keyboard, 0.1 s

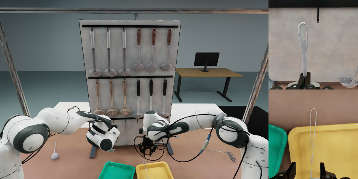R 98 872 836, -3 100 -5, 100 4 8, 42. L -188 807 969, -9 52 85, 100 2 9, 6. Camera 1057, 0 38 92, 100 0 0

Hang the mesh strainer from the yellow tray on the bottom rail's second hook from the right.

R> f4 L> w4 x6
